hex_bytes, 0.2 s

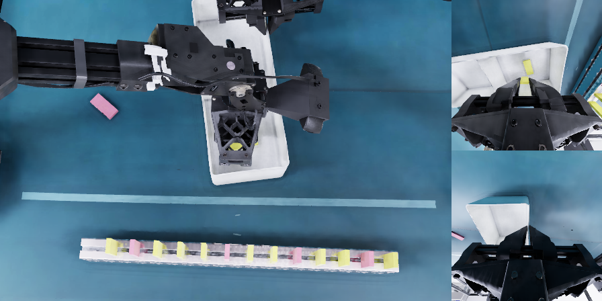R 61 732 412, 1 100 0, 99 -1 11, 2. L 8 747 249, -1 100 0, -2 0 -100, 19. Camera 798, -1 96 27, 100 1 0

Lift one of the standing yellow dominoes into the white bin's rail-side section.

8008007F9800800800FFF804803809800800800FFF
